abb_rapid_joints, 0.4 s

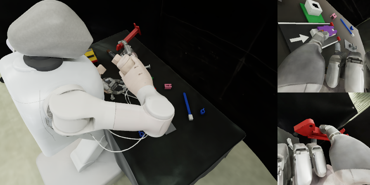R joints 81 -35 -5 108 32 -29 0, 425 134 301, 11 95 28, -34 -23 91, 20, tips -43 -82 197, -41 -110 196, -22 -78 97, -3 -80 91, 16 -85 80. L joints 30 -56 15 116 106 -4 -5, 341 40 90, 94 -32 -10, -33 -94 -8, 32, tips -45 76 196, -43 117 196, -25 78 97, -3 80 93, 15 86 83. Camera -18 -594 950, 36 49 -79, 80 -61 -1
T_ROB_R: MoveAbsJ [81.2,-34.6,-5.2,108.2,32.3,-28.6,0.1], vmax, fine, tool0;
T_ROB_R: g_MoveTo 19.9;
T_ROB_R: Set_thumb [-43.5,-82.4,197.1];
T_ROB_R: Set_index [-41.2,-110.1,196.3];
T_ROB_R: Set_middle [-21.8,-78.3,97.3];
T_ROB_R: Set_ring [-2.6,-79.6,90.7];
T_ROB_R: Set_little [15.7,-85.5,80.2];
T_ROB_L: MoveAbsJ [30.2,-55.7,14.8,116.1,105.9,-4.2,-5.5], vmax, fine, tool0;
T_ROB_L: g_MoveTo 32.2;
T_ROB_L: Set_thumb [-44.6,76.4,196.0];
T_ROB_L: Set_index [-43.0,117.3,196.4];
T_ROB_L: Set_middle [-24.6,78.4,97.4];
T_ROB_L: Set_ring [-2.9,80.1,93.4];
T_ROB_L: Set_little [15.0,85.5,82.9];

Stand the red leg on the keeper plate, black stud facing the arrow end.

T_ROB_R: MoveAbsJ [71.4,-37.7,3.5,108.3,55.8,-30.4,2.4], vmax, fine, tool0;
T_ROB_R: g_MoveTo 3.9;
T_ROB_R: Set_thumb [-43.7,-82.1,197.3];
T_ROB_R: Set_index [-41.4,-110.4,196.4];
T_ROB_L: g_MoveTo 34.2;
T_ROB_L: Set_index [-43.0,117.1,196.3];
